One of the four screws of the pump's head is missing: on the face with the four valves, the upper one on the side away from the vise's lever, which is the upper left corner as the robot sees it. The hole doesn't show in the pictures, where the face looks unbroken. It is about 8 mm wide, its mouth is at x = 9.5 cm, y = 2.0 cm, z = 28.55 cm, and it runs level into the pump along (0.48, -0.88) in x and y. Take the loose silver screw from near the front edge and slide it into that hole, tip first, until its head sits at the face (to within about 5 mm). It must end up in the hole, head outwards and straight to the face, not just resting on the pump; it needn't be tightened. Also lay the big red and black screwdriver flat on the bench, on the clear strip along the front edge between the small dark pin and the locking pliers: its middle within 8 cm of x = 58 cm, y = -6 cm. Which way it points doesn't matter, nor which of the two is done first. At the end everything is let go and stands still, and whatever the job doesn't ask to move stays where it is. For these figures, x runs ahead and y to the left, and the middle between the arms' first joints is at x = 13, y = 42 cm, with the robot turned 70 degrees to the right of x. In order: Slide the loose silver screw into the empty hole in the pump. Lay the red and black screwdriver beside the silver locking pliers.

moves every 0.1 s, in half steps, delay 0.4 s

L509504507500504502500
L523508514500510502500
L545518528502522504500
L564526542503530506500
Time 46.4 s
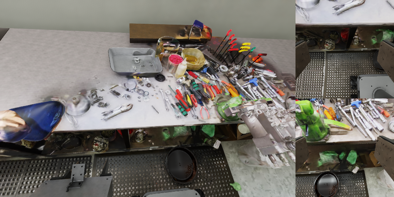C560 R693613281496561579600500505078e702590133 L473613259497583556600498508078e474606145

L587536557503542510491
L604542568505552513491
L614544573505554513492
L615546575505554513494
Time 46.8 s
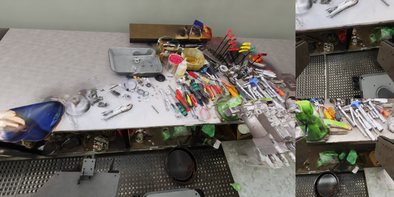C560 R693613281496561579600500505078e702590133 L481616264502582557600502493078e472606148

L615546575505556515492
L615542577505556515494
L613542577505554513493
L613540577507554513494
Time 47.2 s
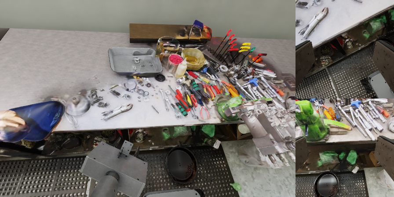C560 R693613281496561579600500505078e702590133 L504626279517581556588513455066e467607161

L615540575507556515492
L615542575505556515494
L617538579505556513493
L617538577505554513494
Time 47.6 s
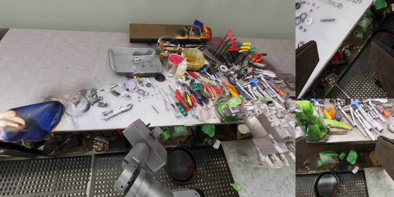C560 R693613281496561579600500505078e702590133 L524635293529582550564522427056e464606180

L617536576507554515493
L613540575505554515494
L607538560503546510494
L596528551505536509495
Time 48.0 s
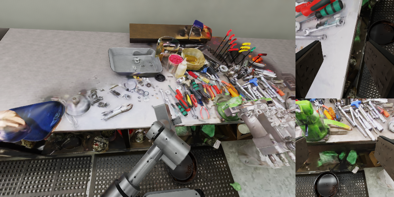C560 R693613281496561579600500505078e702590133 L550648311539584537520531407046e471598209

L586526522503524506500
L572532503502512504500
L569532491500506502500
L570532483
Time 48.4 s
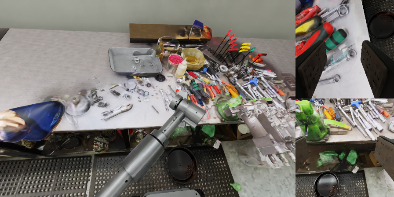C560 R693613281496561579600500505078e702590133 L571657325543587525484534407037e486587229

L550526483
L537514487
L521508492
L511502495
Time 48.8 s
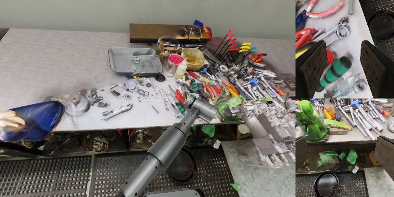C560 R693613281496561579600500505078e702590133 L583663325543588523479534408037e498583234

L506500497
L506500497
L506498497
L506498497
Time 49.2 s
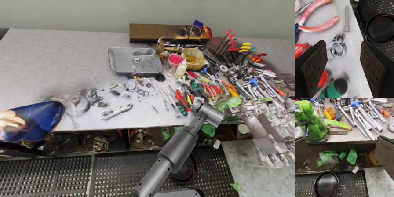C560 R693613281496561579600500505078e702590133 L589666323543587522478534409037e504582233

L504500498
hold
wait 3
L508504499500502500494
L518510498500502500494
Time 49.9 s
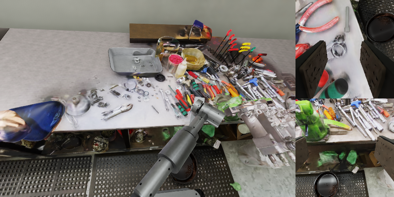C560 R693613281496561579600500505078e702590133 L589666323543588523478534409037e505581233

L529516495500500500488
L537518493500500500490
L531516495500500500492
L524510496502500500494
L512506499
L504502498
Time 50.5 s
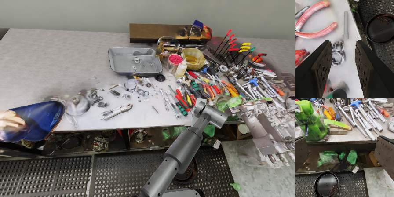C560 R693613281496561579600500505078e702590133 L593669322542588522478534409024e509580234

hold
hold
L504504502
L506510503
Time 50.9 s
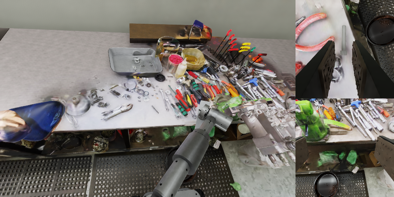C560 R693613281496561579600500505078e702590133 L598671321543588523478535409018e515578233

L506510503
L510510501
L506506501500500498495
L504502500500500498495
L500502502500500500493
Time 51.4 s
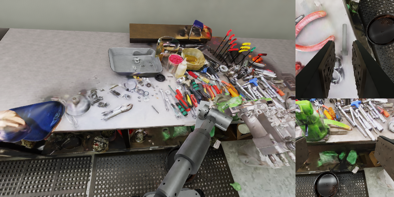C560 R693613281496561579600500505078e702590133 L598673322542588523478535409018e516577234

L500500502500500500494
L502500500500500500495
L502500500500500500495
L500500500500500500495
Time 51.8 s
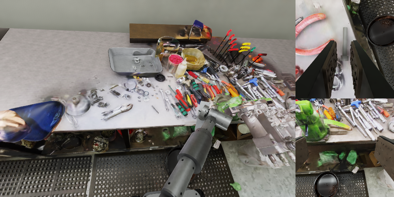C560 R693613281496561579600500505078e702590133 L599674322543587523478535409009e518576234

L500500500500500500495
L500500500500500500495
L500500500498496500506
L500500498496490502500
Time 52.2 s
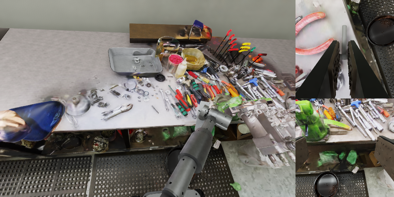C560 R693613281496561579600500505078e702590133 L599674322543587523478535409008e519575234

L502498498494482501500
L502498498494474501500
L502500496492468501500
L500502496490466501500
L500500498492468499500
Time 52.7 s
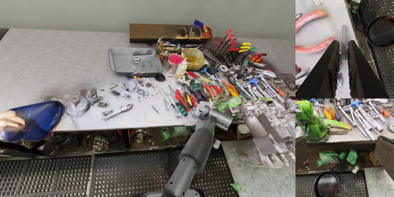C560 R693613281496561579600500505078e702590133 L599674322541588524486532406008e520575234

L500500498492470499500
L500502498494480499500e506490505
L502498498498488500500
L498500502500494500514
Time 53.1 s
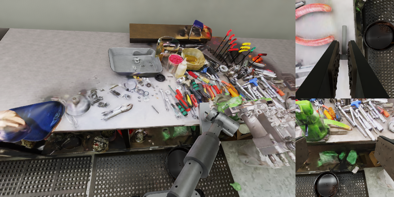C560 R693613281496561579600500505078e702590133 L600674322534590527509526404008e521575233

L498500500498498500506
L500500500
hold
hold
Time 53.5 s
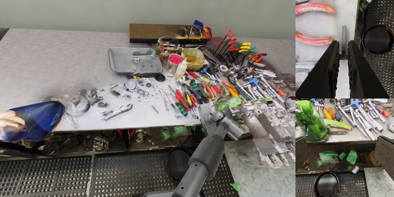C560 R693613281496561579600500505078e702590133 L601673321532590528519523405017e522575233

hold
hold
L500500500500500500505
L500500500500500500505
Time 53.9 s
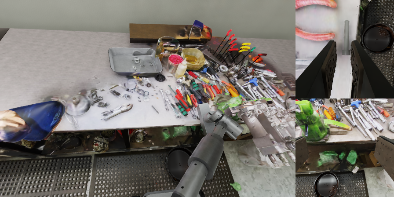C560 R693613281496561579600500505078e702590133 L600674321531591528520522405015e522574233

hold
hold
hold
hold
hold
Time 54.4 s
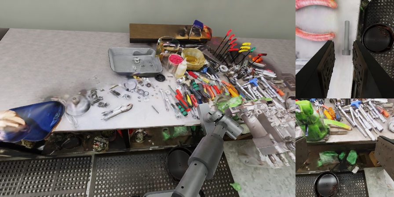C560 R693613281496561579600500505078e702590133 L600674321531591528520522405019e523574233

hold
hold
hold
L506502499500502500500
L510506497500506500500
L508502497500504500490
L504498500500500500490
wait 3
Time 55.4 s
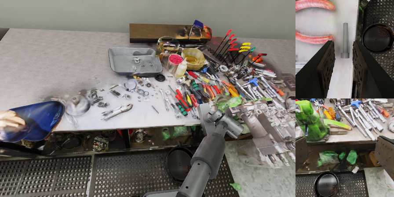C560 R693613281496561579600500505078e702590133 L601674321532591527517523404013e524573233

hold
L500500500500500500489
L500500500500500500489
L500500500500500500492
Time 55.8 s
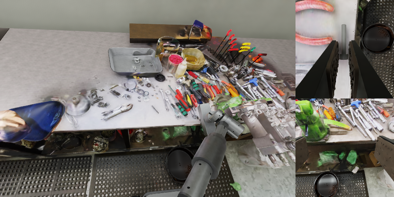C560 R693613281496561579600500505078e702590133 L601675321532591527517522404010e525573233

L500500500500500500492
L500500500500500500492
hold
hold
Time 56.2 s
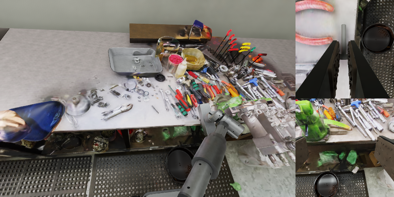C560 R693613281496561579600500505078e702590133 L601675321532591527517522404008e524573233

L500494500
L498486500
L496472502
L496462504
L492472503
L498480502
L498492502
hold
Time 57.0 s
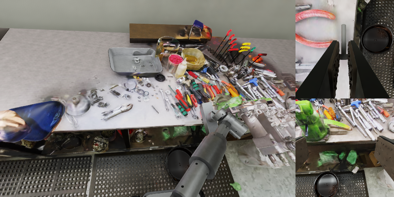C560 R693613281496561579600500505078e702590133 L602669321532591527517522404008e521574234

hold
hold
L495494493498496498492
L489486487496494496492
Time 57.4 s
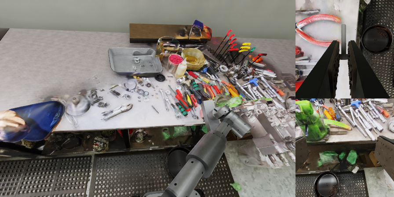C560 R693613281496561579600500505078e702590133 L602666321532591527517522404008e518575235

L475472471493486489492
L462458458489480485492
L451442443486474479492
L440432434482466474492
L444432430480464474492
